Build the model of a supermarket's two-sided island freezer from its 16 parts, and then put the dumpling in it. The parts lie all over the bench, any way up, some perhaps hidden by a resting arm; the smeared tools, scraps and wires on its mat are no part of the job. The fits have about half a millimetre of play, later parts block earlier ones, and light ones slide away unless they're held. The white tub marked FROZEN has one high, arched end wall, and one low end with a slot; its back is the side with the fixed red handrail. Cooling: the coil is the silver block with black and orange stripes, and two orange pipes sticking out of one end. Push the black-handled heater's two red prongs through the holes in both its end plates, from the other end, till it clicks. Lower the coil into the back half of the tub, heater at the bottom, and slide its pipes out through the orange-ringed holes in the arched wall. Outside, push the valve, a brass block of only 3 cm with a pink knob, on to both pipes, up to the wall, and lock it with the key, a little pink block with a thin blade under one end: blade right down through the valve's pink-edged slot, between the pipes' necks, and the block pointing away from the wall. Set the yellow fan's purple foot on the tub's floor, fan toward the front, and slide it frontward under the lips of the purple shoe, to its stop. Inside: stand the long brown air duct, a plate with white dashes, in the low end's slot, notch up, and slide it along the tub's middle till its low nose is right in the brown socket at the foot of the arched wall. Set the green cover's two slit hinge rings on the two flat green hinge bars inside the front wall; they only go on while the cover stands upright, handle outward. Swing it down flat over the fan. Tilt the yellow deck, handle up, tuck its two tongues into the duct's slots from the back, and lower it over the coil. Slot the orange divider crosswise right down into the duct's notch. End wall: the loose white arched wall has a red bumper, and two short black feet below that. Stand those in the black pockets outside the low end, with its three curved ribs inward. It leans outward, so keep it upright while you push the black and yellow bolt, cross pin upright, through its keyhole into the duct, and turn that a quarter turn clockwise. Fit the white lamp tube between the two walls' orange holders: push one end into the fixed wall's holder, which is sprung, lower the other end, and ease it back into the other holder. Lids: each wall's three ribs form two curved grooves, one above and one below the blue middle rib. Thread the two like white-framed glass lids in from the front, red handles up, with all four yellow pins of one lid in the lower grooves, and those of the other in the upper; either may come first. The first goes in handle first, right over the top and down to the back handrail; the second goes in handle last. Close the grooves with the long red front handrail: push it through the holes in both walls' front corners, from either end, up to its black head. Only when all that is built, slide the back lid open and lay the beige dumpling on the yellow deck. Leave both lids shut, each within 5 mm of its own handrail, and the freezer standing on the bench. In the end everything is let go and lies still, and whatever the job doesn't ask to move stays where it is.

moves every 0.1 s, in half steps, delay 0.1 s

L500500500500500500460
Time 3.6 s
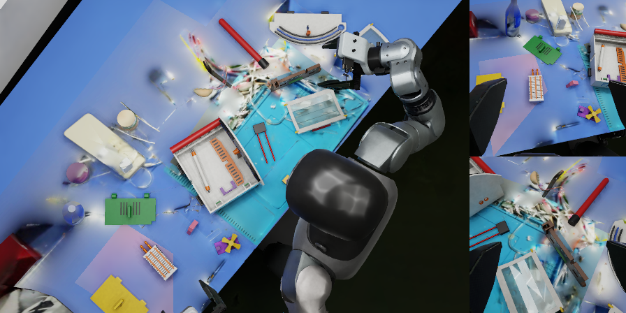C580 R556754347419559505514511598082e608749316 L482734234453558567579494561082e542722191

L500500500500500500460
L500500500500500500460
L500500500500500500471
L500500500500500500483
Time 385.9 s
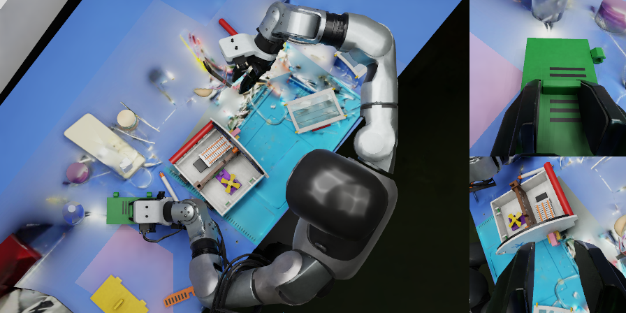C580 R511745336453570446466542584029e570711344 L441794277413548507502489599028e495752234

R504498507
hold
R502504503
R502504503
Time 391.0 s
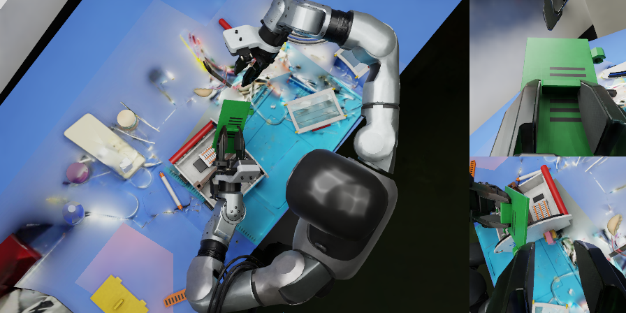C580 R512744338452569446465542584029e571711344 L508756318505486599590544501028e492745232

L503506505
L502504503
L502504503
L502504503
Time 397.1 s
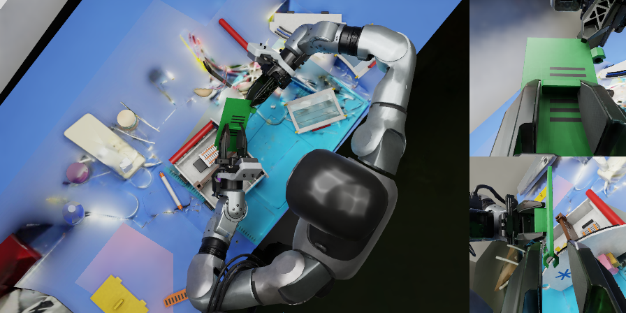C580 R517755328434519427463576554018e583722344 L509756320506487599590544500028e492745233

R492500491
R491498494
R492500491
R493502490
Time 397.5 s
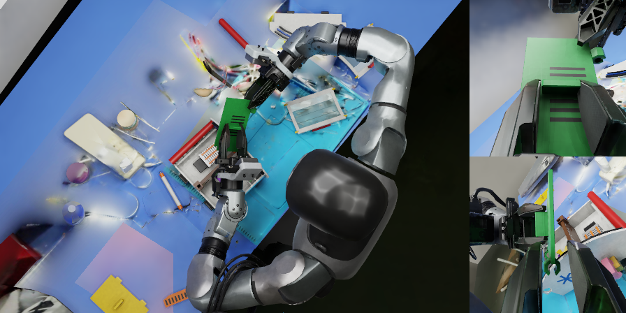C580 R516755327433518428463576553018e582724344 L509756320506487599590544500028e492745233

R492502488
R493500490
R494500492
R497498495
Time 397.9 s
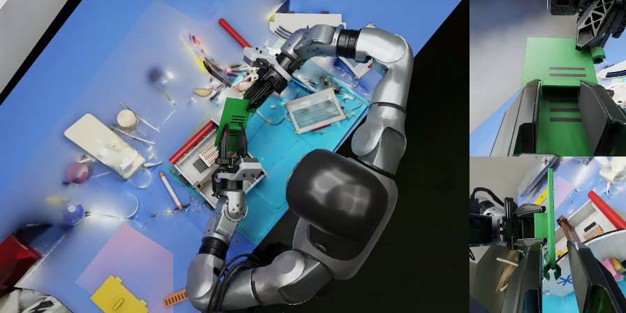C580 R515755326434518428463576554018e582724344 L509756320506487599590544500028e492745233

R497498495
R497498495
R497498495
R497498495
R498498497
hold
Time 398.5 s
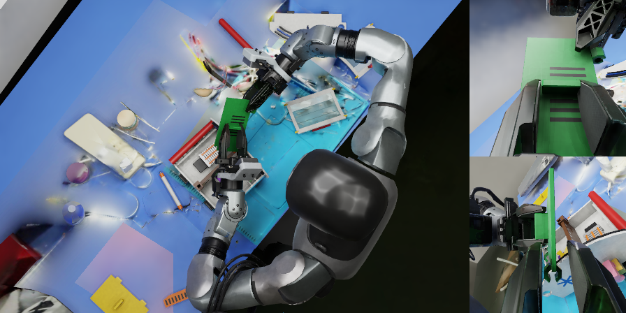C580 R515755325434518427462576553018e582724344 L509756320506487599590544500028e492745233

R499498498501498502483
R499498498501498502483
R500500500501498502495
hold
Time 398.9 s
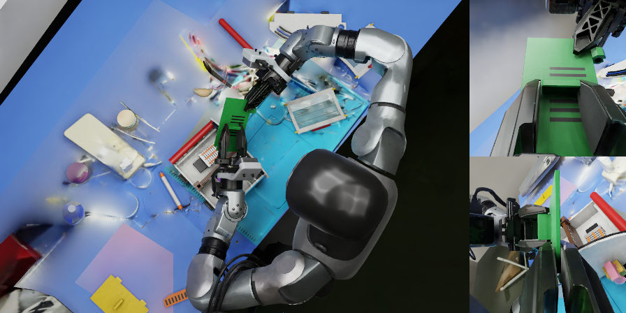C580 R515755325434518427461575553003e582725344 L509756320506487599590545500028e492745233

hold
hold
hold
hold
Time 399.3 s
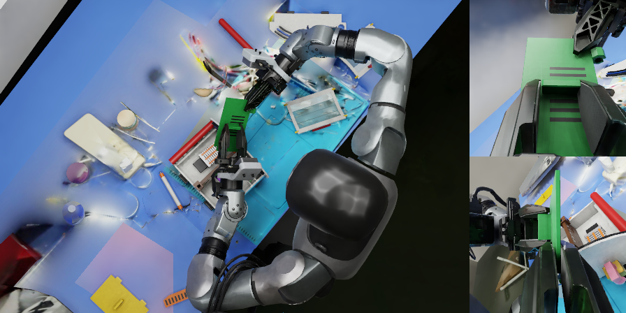C580 R515755325434518427461575553003e582725344 L509756320506487599590545500028e492745233

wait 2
L502498499500500500514
L502498499500500500511
L502500499500500500508
hold
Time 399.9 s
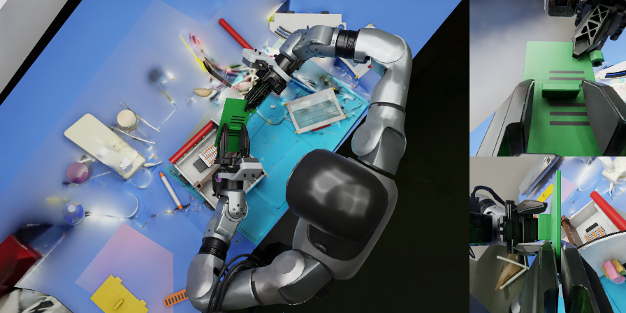C580 R515755325435518426461575553003e582725344 L510756320506487599590544500038e492745233

hold
L497502499
L495504489
L494504480
L498504475
L502502484
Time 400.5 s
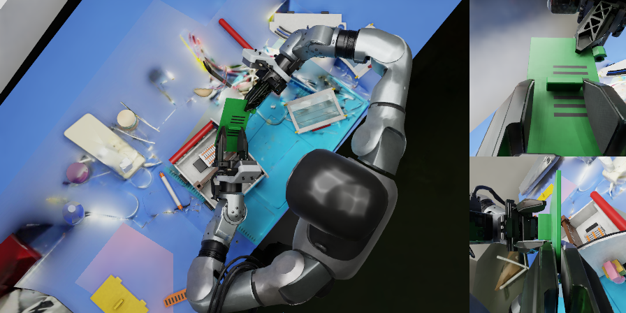C580 R515755325435518426461575553003e582725344 L509756318505487599590544501038e492745232

L503504486
L502504484
L502506482
L502504482
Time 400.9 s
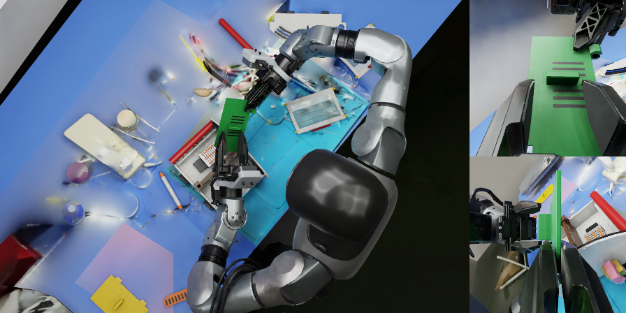C580 R515755325435518426461575553003e582725344 L509757315506487599590544501038e492744230

L501504483
L502504489
L503504493
L502504496
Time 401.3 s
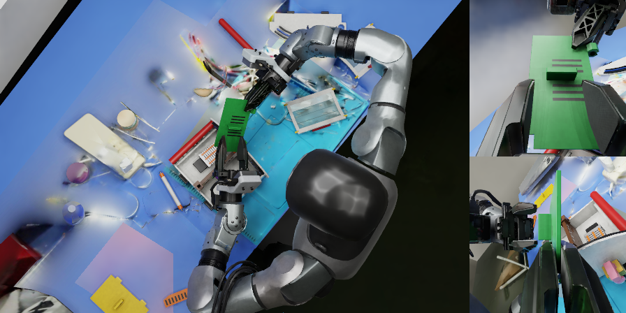C580 R515755325435518426461575553003e582725344 L509757313506487599590544501038e492744228

L501504497
L501504497
L501504497
L501504497
L501504497
L501504497
L499504498
L499504498
L499504498
L499504498
L497502488
L492500477501500497500
L492498469502500496500
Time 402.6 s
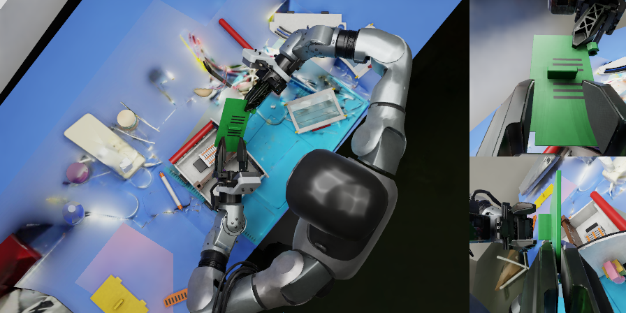C580 R515755325435518426461575553003e582725344 L508757312506487599590544501038e492744227

L493496468505502497500
L492496467505502497500
L492498469
L494498470
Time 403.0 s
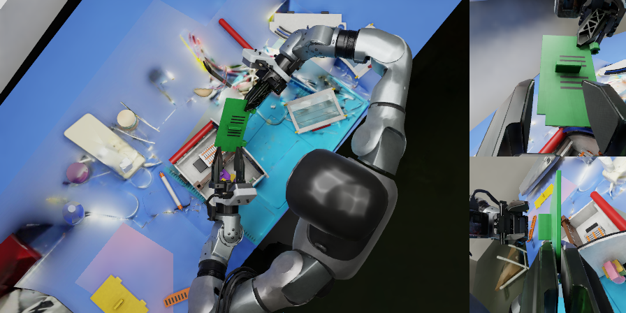C580 R515755325435518426461575553003e582725344 L506756307505484599591542502038e493742223

L496498469502502499500
L497498466502502496500
Re503512498 L497498466
Re503514498 L494498466501502497500
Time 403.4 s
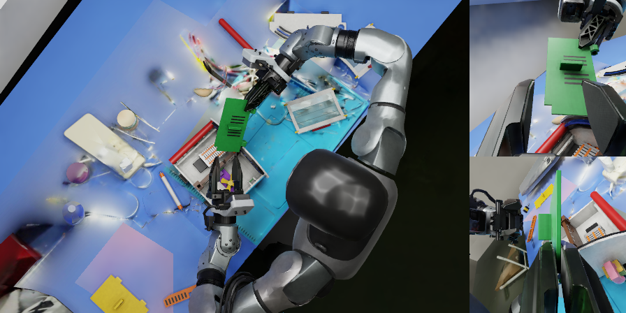C580 R515755325435518426461575553003e582725344 L505755301505482598591541503038e494740219

L496500469502502499500
L498500468501502497500
R500506500 L499498467501502497500
R502506499 L498496465501502497500
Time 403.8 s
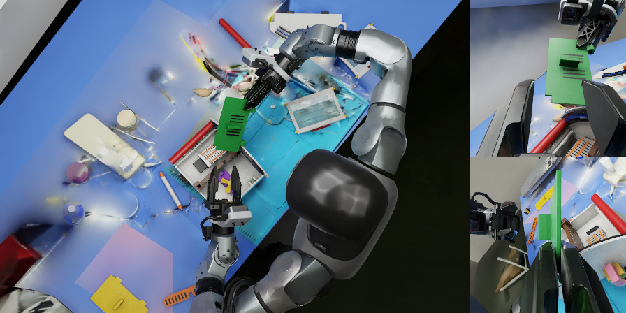C580 R514754325434517427460575553003e582726343 L504754295506480598592540502038e495738216

R502506499 L501496466
R503504501 L498496465499502496500
L499498467
R507504488503494501498 L500502478
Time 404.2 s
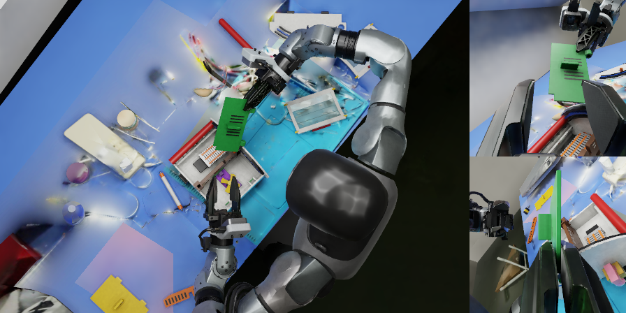C580 R514755325434517427461575553003e582726343 L504752290507479598592538502038e497735213

R513506477507486503498 L501504490
R518506469508480504498 L499506496
R519506468509480506498 L498506497
R515506476508484504498 L498506497
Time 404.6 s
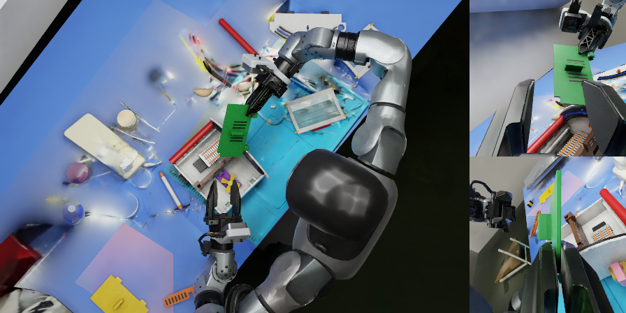C580 R516755322440518422455573552003e582727343 L504751288508479597593538501038e497735213

R518506476509482506498 L498506497
R521506474512482507498 L499506496
R523506470513478508498 L499506496
R521506474512482507498 L498506497
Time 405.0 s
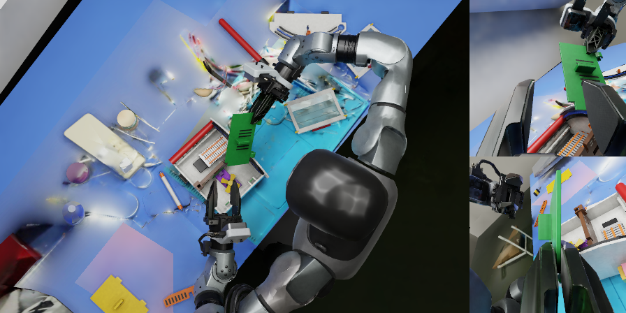C580 R518755318446520418448569551003e583726343 L504751288508479597593538501038e497735212

R523508477516480509498 L498506497
R528510477519478511498 L498506497
R527510479521480513498 L499508496
R518508488514488507498 L500508493497512509500
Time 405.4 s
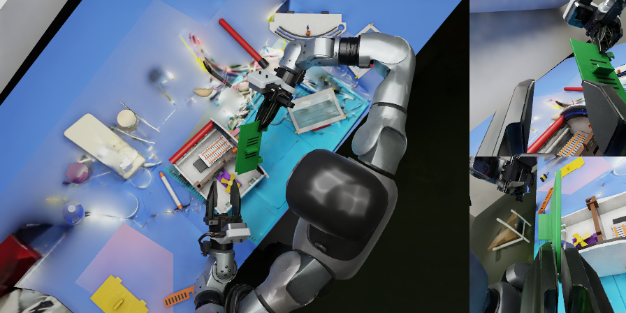C580 R522757314455525414437560550003e584726343 L504751288508479597593538501038e497734213

R508504494507494503498 L503508491494524521500
R503502498 L506506491493532529500
R503502501 L507506493493532529500
L507508496491530530500
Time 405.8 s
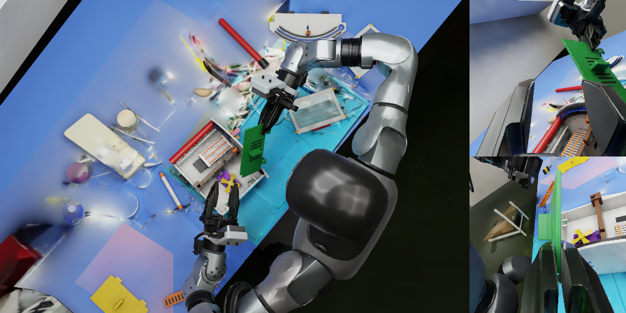C580 R524757313457527414434556550003e585725343 L506752287525483595585550486038e496733214

L509508499489530531500
L511506505488528532492
L513506508487526531492
L515508512487524531492
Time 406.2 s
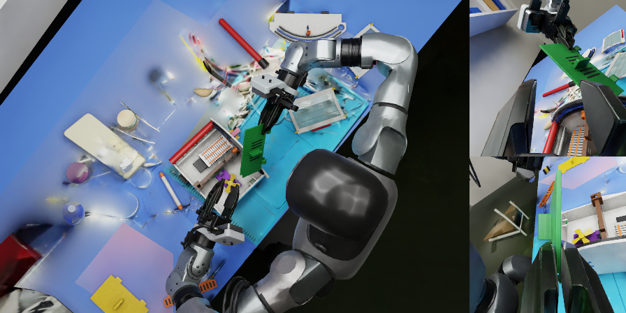C580 R524757313458527414434556550003e584725343 L508752286546495588569565468032e493731217

L513510516483522533495
L514510522482522534493
L516508523483520533495
L508508516487510521500e497496507
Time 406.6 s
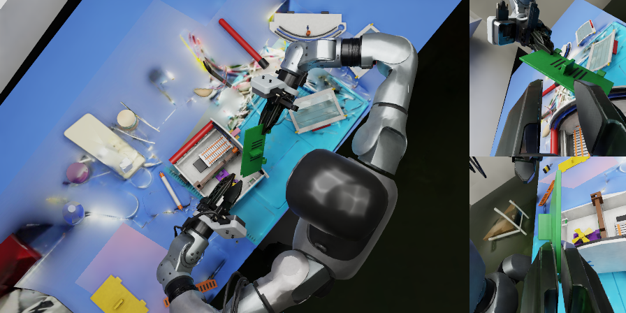C580 R524757313458527414434556550003e585725343 L512753289560513579546575453023e492727219

L507508514488508518500
L505502518489508519500
L504500521488510525500
L506502520487508521500
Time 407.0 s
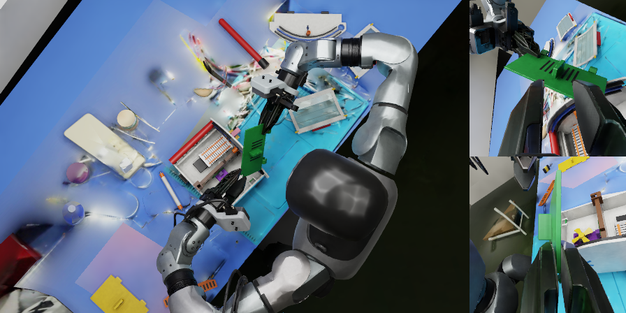C580 R524757313458528414434556550003e585725343 L514754290564527572531577444022e491725221

L505504518489506519500
L505504518489504517500
L504504517491504516500
L502504513493502512500
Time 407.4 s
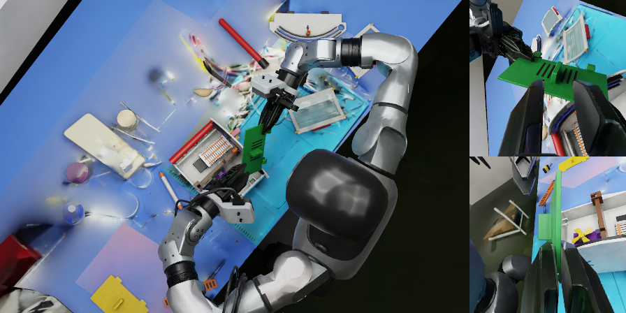C580 R524757313458528414434556550003e585725343 L516755293564539566518576438022e490723223

L501502512492502510500
L501502512492502513500
L501502512492502513500
L501502512492500510500
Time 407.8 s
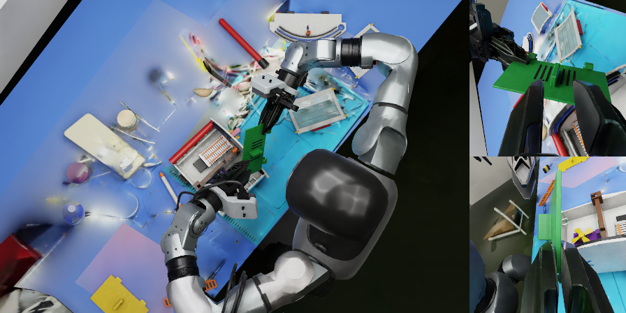C580 R524757313458528414434556550003e585725343 L517756294563547562510574434022e489721225

L501502512492500510500
L501502512494500509500
L498502511494500509500
L498502511492500510500
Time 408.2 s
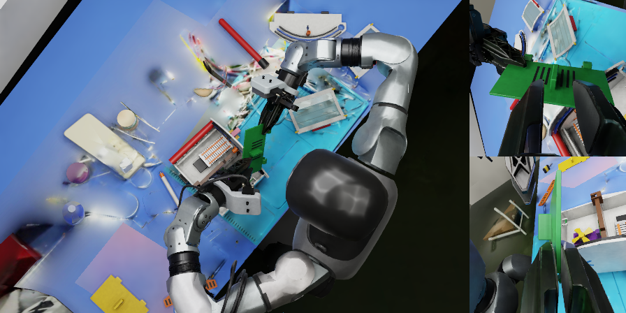C580 R524757313458528414434556550003e585725343 L518756295561553559504572431022e489720226

L498502511491500511500
L499504510491500511500
L498504508491500511500
L498506508491502511500
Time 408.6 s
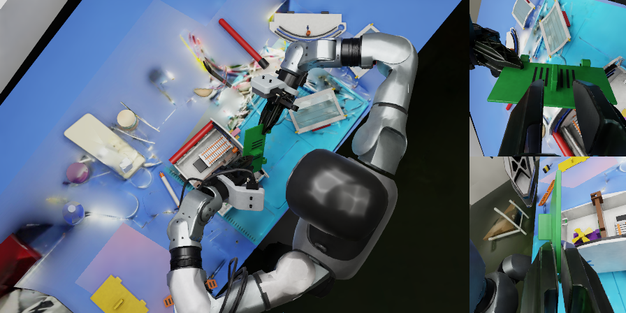C580 R524757313458528414434556550003e585725343 L518757296559559555498569428022e488719228

L499504510491502511500
L498502508493498507500
L496500505497496502500
L495500503
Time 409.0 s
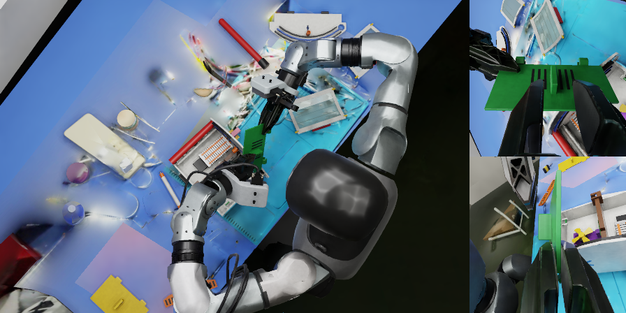C580 R524757313458528414434556550003e585725343 L519758297556565550491566425022e488718230

L493500504
L493500504
L493500504
L495500503
L495500503
L495500503
L495500503
L495500503
L495498503
L495500503
L495498503
L497500502
L500500500500500500500
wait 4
L498506508
L498512518
L504516521
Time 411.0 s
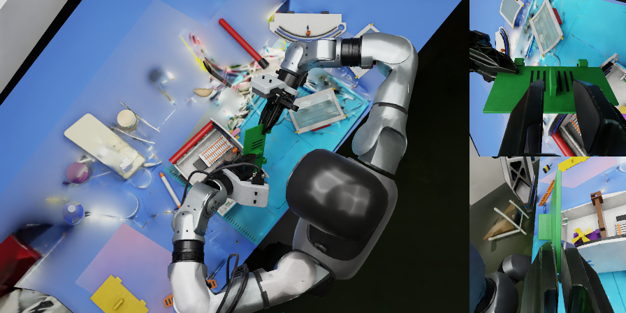C580 R524757313458528414434556550003e585725343 L519758297556566550491565425022e488718231

L505516518
L504514514
L503510508
L504508507
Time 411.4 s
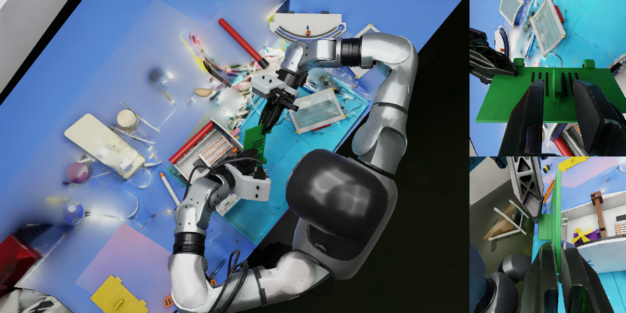C580 R524757313458528414434556550003e585725343 L520761300556566550491565425022e487719234

L506510508
L508512512
L507510510
L502506506
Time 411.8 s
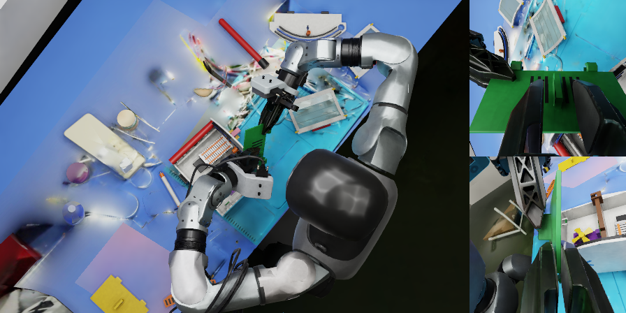C580 R524757313458528414434556550003e585725343 L522762301556566550491565425022e487720235

L499502503
hold
hold
hold
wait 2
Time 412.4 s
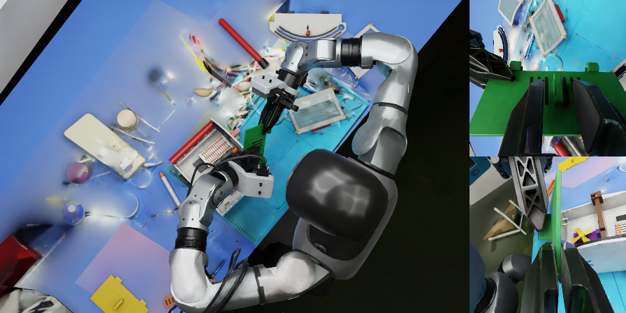C580 R524757313458528414434556550003e585725343 L522763301556566550491565425022e487720236

hold
hold
L501500502501500502478
L501500502501500502478
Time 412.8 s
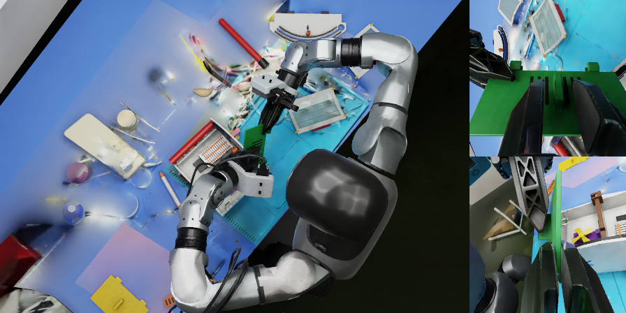C580 R524757313458528414434556550003e585725343 L522763302556566551491565425015e487720236

L500500500501500502492
L499502498498500501495
L499502498498500501495
L499502498498500501495
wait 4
R499500498500500500524
R500500500500500500524
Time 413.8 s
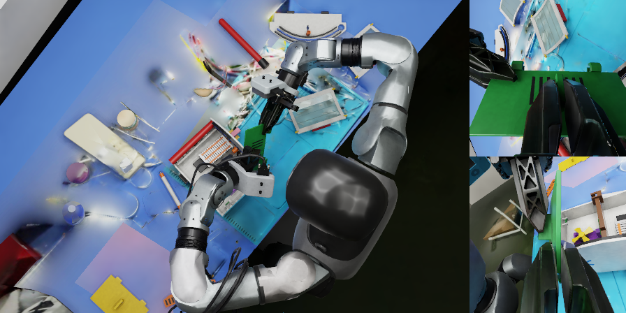C580 R524757313458528414434556550006e585725343 L522763302556566551491565425006e487720236

R500500500500500500516
hold
hold
hold
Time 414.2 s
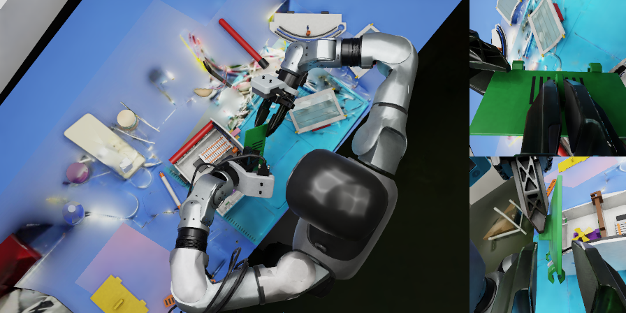C580 R524757313458528414434556550025e585725343 L522763301555566550491565424006e487720236

hold
R502498503
R506496508
R506496513
R506496513
R506498513
R505498511
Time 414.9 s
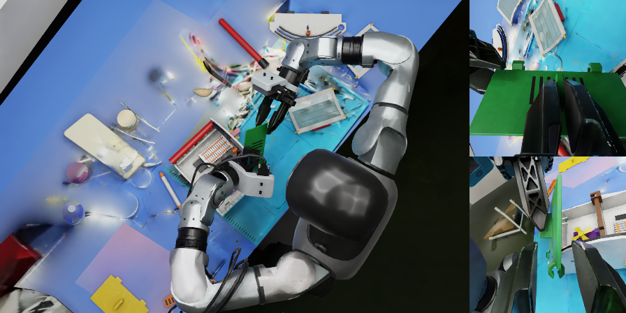C580 R525756315458528413434556550025e585724343 L522763301555566550491565424006e487720236

R505498511
R507498510
R507498510
R506498508
